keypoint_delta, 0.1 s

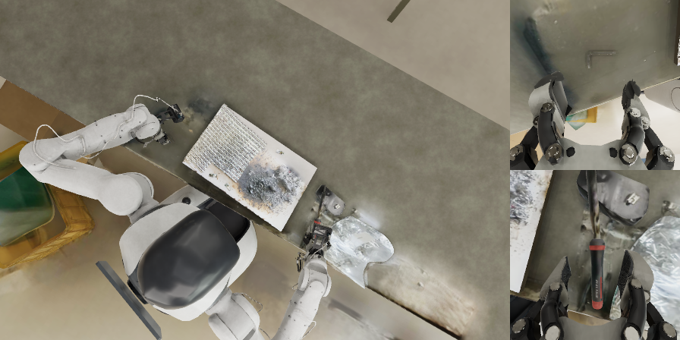R 264 1381 -143, 20 70 68, 96 0 -28, 64. L -366 1382 242, 4 100 0, 53 -2 -85, 71. Camera 1463, 1 100 7, 100 -1 0

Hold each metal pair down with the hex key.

R500500500504500499495500501 L496509501487500503521500497
